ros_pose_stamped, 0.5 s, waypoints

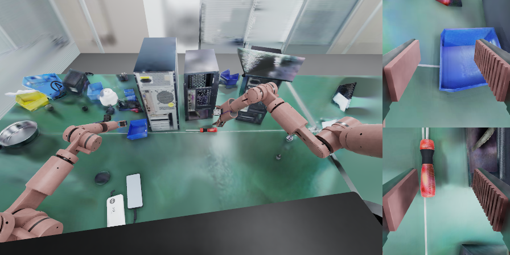R 645 -224 141, 46 24 -86, 89 -8 45, 50. L 676 279 134, 71 -18 -69, -8 -98 17, 50. Base. Head -6 50. Camera 61 -8 810, 62 -10 -78, -13 -99 2
right_pose: {position: {x: 0.6449, y: -0.2239, z: 0.1410}, orientation: {x: 0.691, y: 0.672, z: 0.255, w: 0.077}}
right_gripper: {position: 0.0504}
left_pose: {position: {x: 0.6764, y: 0.2791, z: 0.1345}, orientation: {x: 0.918, y: -0.005, z: 0.385, w: 0.095}}
left_gripper: {position: 0.0497}
base: {forward: 0.0000, left: 0.0000, turn_left: 0.000}
head: {pan: -0.103, tilt: 0.872}

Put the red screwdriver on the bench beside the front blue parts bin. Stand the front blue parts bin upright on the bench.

right_pose: {position: {x: 0.6426, y: -0.2252, z: 0.0881}, orientation: {x: 0.690, y: 0.675, z: 0.250, w: 0.076}}
right_gripper: {position: 0.0493}
left_pose: {position: {x: 0.6769, y: 0.2797, z: 0.0852}, orientation: {x: 0.918, y: -0.005, z: 0.386, w: 0.095}}
left_gripper: {position: 0.0493}
